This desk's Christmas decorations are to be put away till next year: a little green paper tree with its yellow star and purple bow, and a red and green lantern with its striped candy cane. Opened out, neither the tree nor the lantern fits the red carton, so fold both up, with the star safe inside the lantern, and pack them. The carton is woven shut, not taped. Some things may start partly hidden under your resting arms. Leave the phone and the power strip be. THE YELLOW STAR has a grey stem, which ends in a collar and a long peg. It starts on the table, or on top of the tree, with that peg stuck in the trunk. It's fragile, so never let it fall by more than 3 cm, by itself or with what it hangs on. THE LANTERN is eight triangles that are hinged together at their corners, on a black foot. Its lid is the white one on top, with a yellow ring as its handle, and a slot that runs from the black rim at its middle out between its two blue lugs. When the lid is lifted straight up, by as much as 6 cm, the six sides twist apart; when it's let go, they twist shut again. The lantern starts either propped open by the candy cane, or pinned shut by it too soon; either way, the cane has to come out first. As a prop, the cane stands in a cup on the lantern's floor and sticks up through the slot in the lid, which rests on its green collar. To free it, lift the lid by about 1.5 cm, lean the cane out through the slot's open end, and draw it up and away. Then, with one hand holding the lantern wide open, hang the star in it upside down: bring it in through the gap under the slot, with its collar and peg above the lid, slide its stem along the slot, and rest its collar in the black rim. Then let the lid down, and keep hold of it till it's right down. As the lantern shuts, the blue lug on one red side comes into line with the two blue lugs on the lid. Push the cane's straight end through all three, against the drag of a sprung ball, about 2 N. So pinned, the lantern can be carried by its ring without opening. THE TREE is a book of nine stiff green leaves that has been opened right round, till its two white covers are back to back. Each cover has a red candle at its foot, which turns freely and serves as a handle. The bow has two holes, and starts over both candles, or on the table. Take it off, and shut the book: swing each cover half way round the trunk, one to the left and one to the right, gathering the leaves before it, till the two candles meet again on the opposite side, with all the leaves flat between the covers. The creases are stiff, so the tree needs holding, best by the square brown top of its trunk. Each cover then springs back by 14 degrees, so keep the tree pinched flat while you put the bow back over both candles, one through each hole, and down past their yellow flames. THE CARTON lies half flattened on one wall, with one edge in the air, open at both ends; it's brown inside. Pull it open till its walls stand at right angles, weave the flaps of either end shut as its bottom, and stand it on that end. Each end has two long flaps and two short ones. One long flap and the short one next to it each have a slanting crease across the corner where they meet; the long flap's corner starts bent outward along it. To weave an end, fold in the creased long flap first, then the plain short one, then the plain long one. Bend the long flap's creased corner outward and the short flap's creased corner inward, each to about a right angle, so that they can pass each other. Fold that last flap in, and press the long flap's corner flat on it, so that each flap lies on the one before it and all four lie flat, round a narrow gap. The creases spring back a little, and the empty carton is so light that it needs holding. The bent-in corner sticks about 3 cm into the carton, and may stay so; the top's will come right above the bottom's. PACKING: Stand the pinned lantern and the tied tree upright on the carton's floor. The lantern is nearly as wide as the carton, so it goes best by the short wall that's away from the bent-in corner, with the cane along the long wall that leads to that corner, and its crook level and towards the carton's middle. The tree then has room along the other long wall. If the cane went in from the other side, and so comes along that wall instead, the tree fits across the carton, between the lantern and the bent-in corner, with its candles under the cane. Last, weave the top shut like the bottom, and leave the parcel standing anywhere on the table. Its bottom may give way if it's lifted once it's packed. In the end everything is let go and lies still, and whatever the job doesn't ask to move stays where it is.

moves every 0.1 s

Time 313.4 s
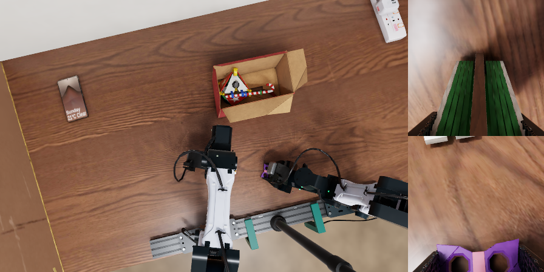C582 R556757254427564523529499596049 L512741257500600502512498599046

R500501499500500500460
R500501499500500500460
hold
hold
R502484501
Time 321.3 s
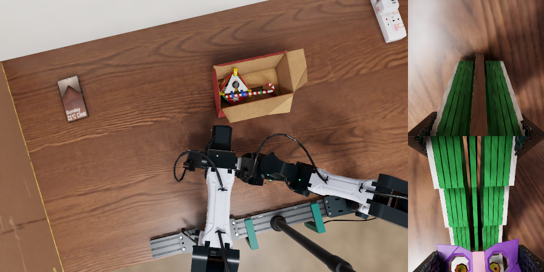C582 R527745257424564511512498599049 L512742257500600502512498599046

R509521498498501497490
R508522497498500497490
R509523497498500496490
R511525496498500495490 L503500499
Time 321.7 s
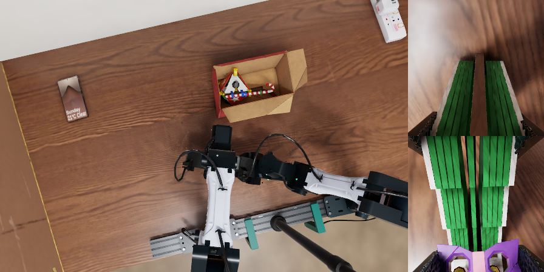C582 R525747258422561511512498599049 L511742257496600502511498599046

R512525496498500495490 L505499499
R513528496498500494490 L506499498500500496490
R514530496497500493490 L508499498500500495490
R515531496497501493490 L508499498500500495490
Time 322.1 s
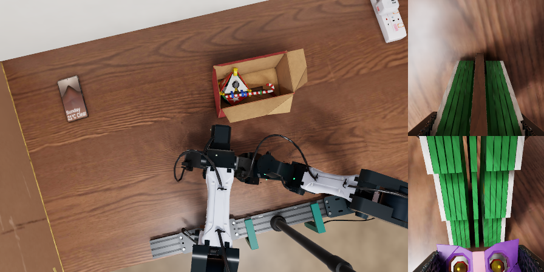C582 R524749257421561511512498599049 L510742257495600502510498599046

R513523497498501495490 L508499498500501495490
R514523497498501494490 L509499498500501495490
R514523496498501493490 L509499498500501495490
R514523496498501493490 L510499498500501495490
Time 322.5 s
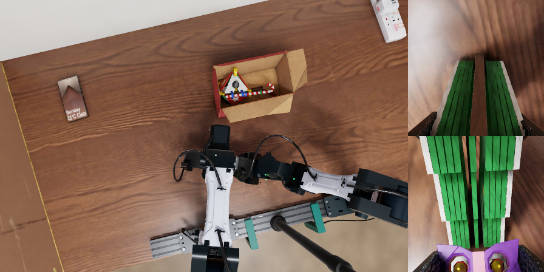C582 R524749257420560511512498599049 L509742257495600502509498600046

R514523497498501493490 L510499498500501495490
R515523497498500493490 L510499498500501495490
R515523497498500493490 L510499498500501495490
R514523496498500493490 L510499498500501495490
R514523496498501493490 L510499498500501495490
R516515498498501493490 L510499498500501495490
R518507499497501493490 L510499498500501495490
R516499499498501495490 L510499498500501495490
R509485500 L507499498500501497490
R506478500 L502499499
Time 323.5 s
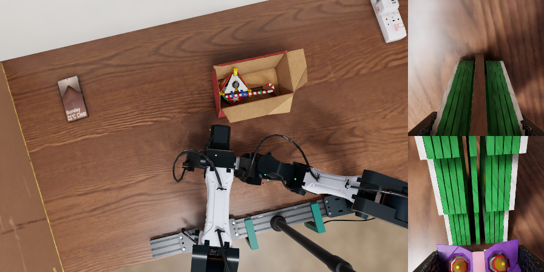C582 R527751257425565511513498599049 L512742257500600502510498600046

R507478499
R507479499
R508480498
R507486498 L498499499
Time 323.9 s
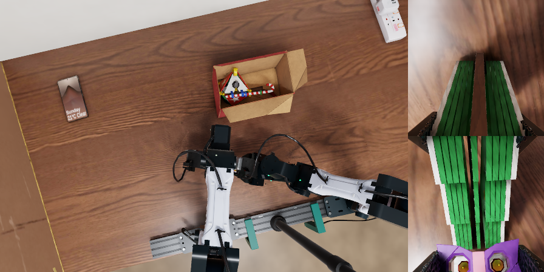C582 R528745257424564511513498599049 L513742257502600502510498600046

R506491499 L497499499
R506496499 L497499499
R506497499 L497499499
R506505498499499499490 L497499499
R505513497 L497499499
R506513497 L498499500
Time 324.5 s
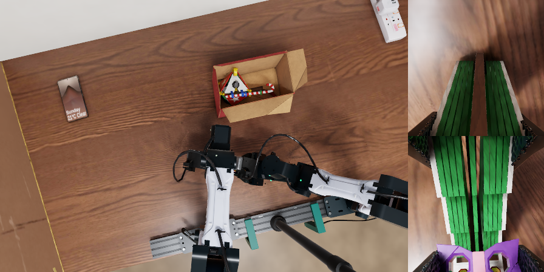C582 R527744257422562512513498599049 L513742257502600502510498599046

R509518497498499496490 L498499500
R509518497498500496490 L498499500
R508519497499500496490 L498499500
R508521498499500496490
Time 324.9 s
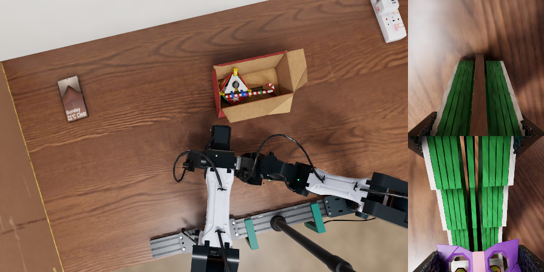C582 R526747257422562512513498599049 L512742257500600502510498599046

R509522498498500496490
R509521497498499497490
R509519497498499497490 L502499500
R510520497499500496490 L504499500
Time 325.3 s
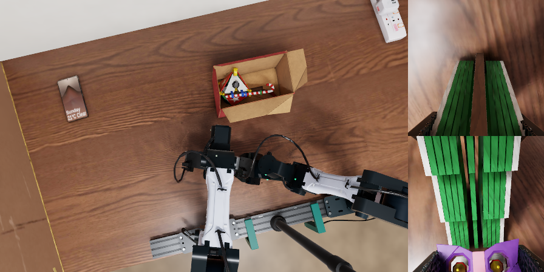C582 R525749257422561511513498599049 L510742257496600502509498600046

R511522497499500495490 L505499500500501497490
R512524497498500495490 L506499500500501496490
R513523497498500494490 L508499501500501496490
R515523497498500493490 L509499501500501495490
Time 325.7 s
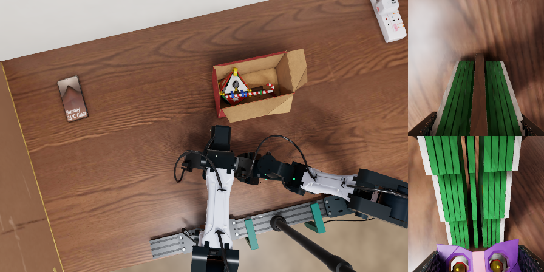C582 R524749257420559511512498599049 L509742257494600503509498600046

R516523497498501493490 L509500500500501494490
R515523497498501493490 L509500500500501494490
R516523497498501493490 L509500500499501494490
R516523497498500492490 L510500499499501494490
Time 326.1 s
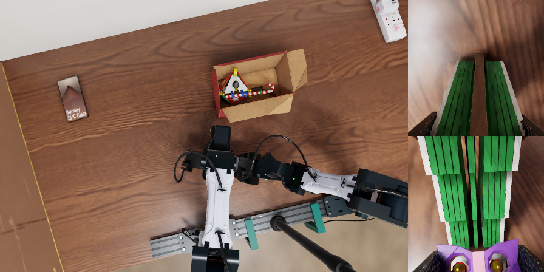C582 R524749257420559511512498599049 L509742257494600503509498600046

R516523497498500492490 L510500500499501494490
R516523497498501493490 L510500500500501494490
R516523497497501493490 L510500501500501494490
R516523497497501492490 L510500500499501494490
R519523496498500492490 L510500500499501494490
R522522496498500492490 L510500501500501494490
R525522496498500492490 L510500501500501494490
R527520495498501493490 L510500500499501494490
R521516496498500494490 L506500500499501497490
R519511497498500495490 L502500501
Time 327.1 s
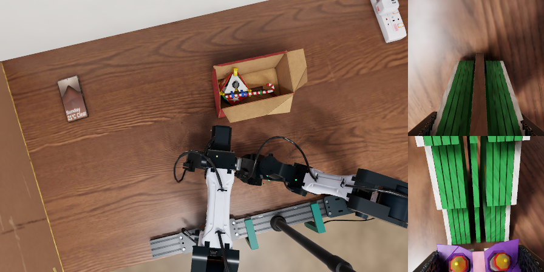C582 R527753257423562511513498599049 L512742257500600502510498600046

R519507496499500497490
R519507496499499497490 L499500502
R517505496499499497490 L498500502
R513502497 L496500502
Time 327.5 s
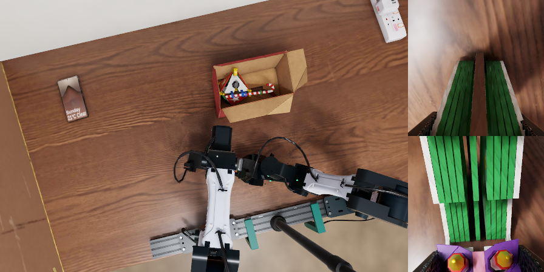C582 R529754256424564512513498599049 L513742257502600502510498599046

R512502497 L495500502
R512502497 L495500502
R512502497 L495500502
R512502497 L495500502
R512502497 L495500502
R511502497 L495500502
R508503498 L493500502501500504490
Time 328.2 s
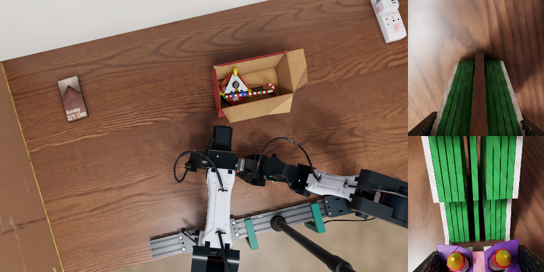C582 R531754256424564511513498599049 L515742256504600502511498599046

R506503498 L492500502501500504490
R505503498 L492500502501500505490
R505503498 L492500501500500505490
R505504498 L492500501500500505490
R505504498 L492500502501500505490
R505504499 L491500502501500505490
R505504499 L491500502500500505490
R505504499 L492500501500500505490
R505504498 L492500502501500505490
R505504498 L492500502501500505490
R505504499 L491500502501500505490
R505504499 L491500502500499505490
R505504499 L491500501500499505490
R504504499 L491500502501499505490
R504504499 L491500502501499505490
R504504499 L491500502500499505490
R504504499 L491500502500499505490
R504504499 L491500502501499505490
R504504499 L491500503501499505490
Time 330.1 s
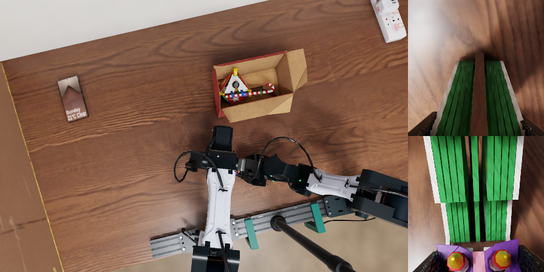C582 R531753256424564511512498599049 L515742256505600501511498599046

R504504499 L491500502501499505490
R494505498 L491500502500499505490
R483505497502500499490 L490500502500499505490
R480506498 L490500502501499505490
R478507500 L491500503501499505490
R482503500 L494501502
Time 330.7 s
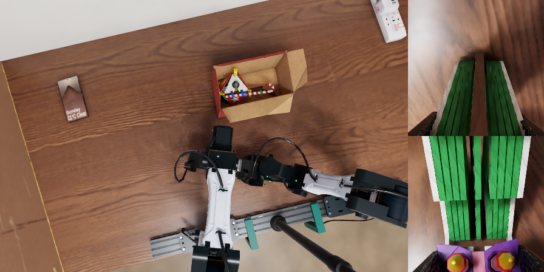C582 R529755256425565511512497599049 L513742256501600502511498599046

R486502500 L497503501
R488501500500500501523 L499503501500499500525
R489501500500500501523 L499503501500499499525
R489501500500500501519 L499503501500499499521
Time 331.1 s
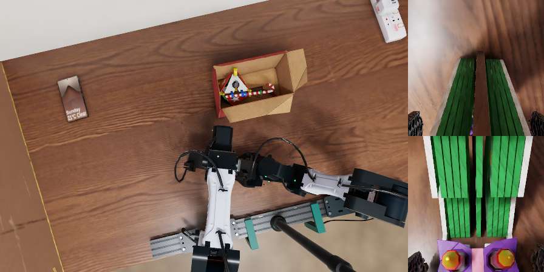C582 R529756256425565511512497599070 L513742257500600502511498599069

R488499500 L499503500
R488499500 L499503500
R488499500 L500503500
R488498500 L499503500
R487498500 L499503500
R499496500499500501500 L498488503502500499500
R511494501498501499500 L496473505504500499500
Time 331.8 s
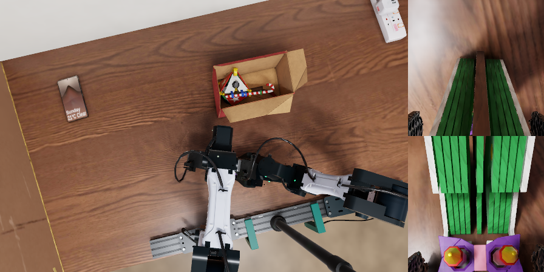C582 R529756256426566511512497599070 L513742257500600502511498599069

R514492500 L495468509505499499500
R512479501 L494465512506499499500
R510471501500500504500 L492468507504500499500
R511459500501500506486 L491468505503500499500
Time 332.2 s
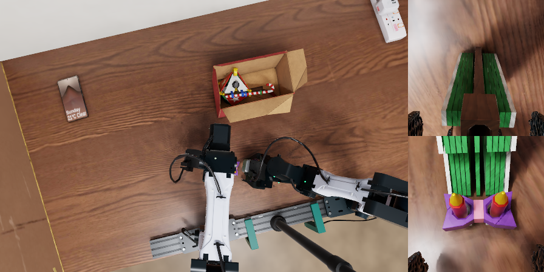C582 R537754255429570510513499599070 L511732257500600504511496599069

R511449501502499507486 L490467505504500499500
R504461501502499507493 L494476506504518500500
R496476502502499507500 L497486506503536501500
R495493501 L498493504502551502500
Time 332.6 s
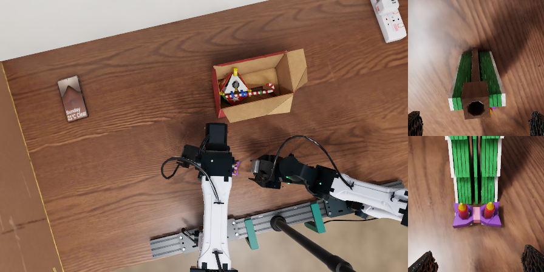C582 R540742255425566510512499599057 L509725257500600506523494597069

R496497501 L498494504502558502500
R494496502 L499495504502561503500
R494496502 L499495504501562503500
R494496502 L499495503501563503500
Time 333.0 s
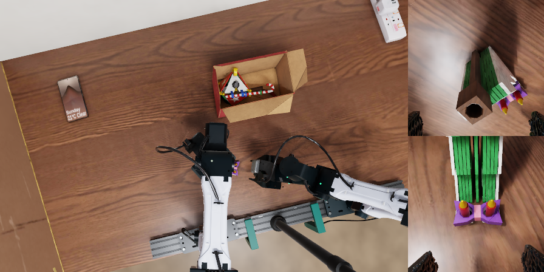C582 R541743254425566510512499599057 L508725258501600505577496563069

R494496502 L499495504502564503500
R494496502 L499495504502564502500
R495496502 L500494504501564502500
R496497502 L500500502509546502500
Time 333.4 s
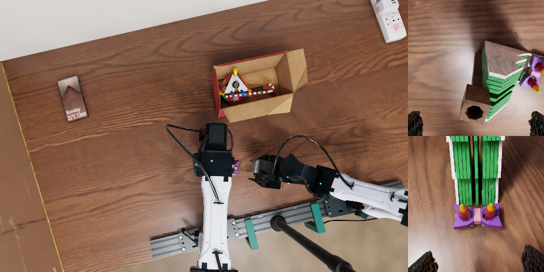C582 R540742255425565510512499599057 L507725258501600505600498507069

R497498502 L500505501516528500500
R497498502 L500506497520514498500
R497498502 L500505495519507497500
R496498501 L501504497520504496500
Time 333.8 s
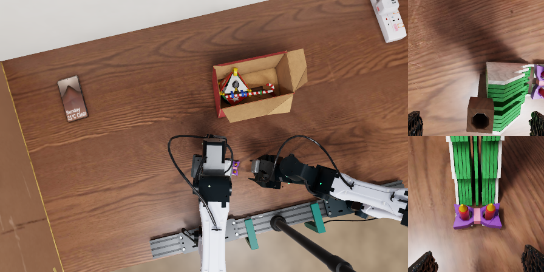C582 R540742255425565510512499599057 L506726259502596529600501490069

R496498501 L503504497520502494500
R497498501 L504504496520502494495
R497498502 L505504497520502493495
R497498501 L506505497519503493500
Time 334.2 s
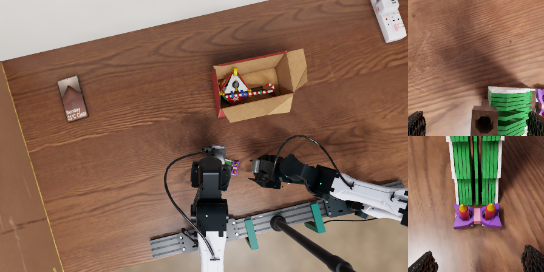C582 R540742255425565510512499599057 L506726259504584554600502490065

R496498501 L506505497519503493500
R497498501 L506506498519503494500
R497498501 L506507498519503494500
R496498501 L506510499514503494500
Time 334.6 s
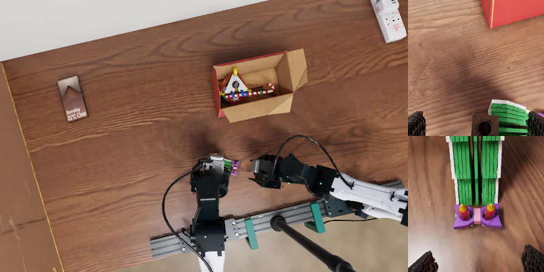C582 R540742255425565510512499599057 L506726259505567574600502491065

R497498501 L507512500509504495500
R497498502 L507513502503504496500
R496498501 L506514502499503496500
R497498501 L505513502498502497500
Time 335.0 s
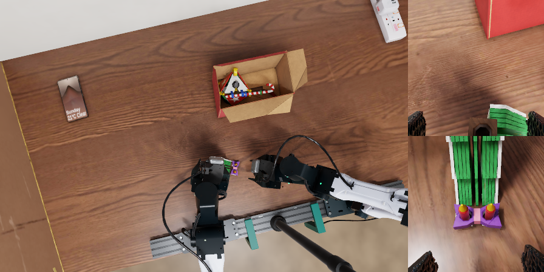C582 R540742255425565510512499599057 L506727260507561579599501490065

R497498501 L504515502497502497500
R497498501 L504516502496502497500
R497498501 L504513501497502497500
R496498501 L504510500497502497500
